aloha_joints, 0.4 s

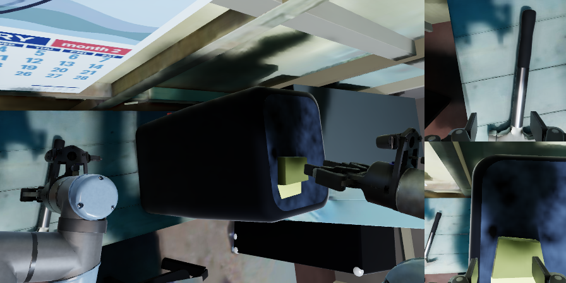R joints -96 -92 -39 -123 90 -11, 431 -392 660, 28 -3 -96, 7 -100 5, 61. L joints -100 -87 -115 -67 90 -5, 414 -3 176, 1 0 -100, -10 -99 0, 61. Camera 429 209 1044, 10 -64 -76, -7 -76 64
[-1.751, -1.520, -2.013, -1.165, 1.571, -0.087, 0.69, -1.682, -1.614, -0.674, -2.143, 1.573, -0.194, 0.70]

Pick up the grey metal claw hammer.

[-1.853, -1.741, -2.083, -1.063, 1.556, -0.096, 0.70, -1.682, -1.614, -0.674, -2.143, 1.574, -0.194, 0.70]
